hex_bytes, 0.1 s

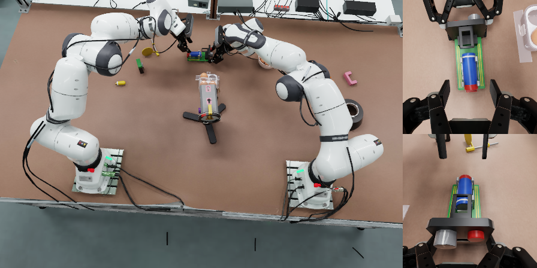R 60 1259 969, -67 74 3, 5 1 100, 78. L -51 1183 974, 44 90 -2, -12 4 -99, 64. Camera 1276, 1 93 36, 100 -1 0

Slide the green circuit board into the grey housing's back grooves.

8008008008008008009448A08A37698127AF8CE000
